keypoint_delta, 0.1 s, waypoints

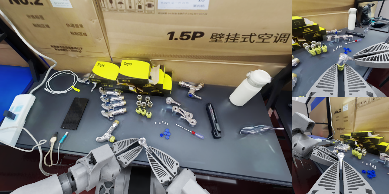R 5 516 98, -65 20 73, 75 0 66, 9. L -37 541 132, 69 50 52, 60 0 -80, 17. Camera 562, -2 85 53, 100 2 0

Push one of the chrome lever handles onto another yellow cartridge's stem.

R495479505513530500500530488 L501501498489499515510499487
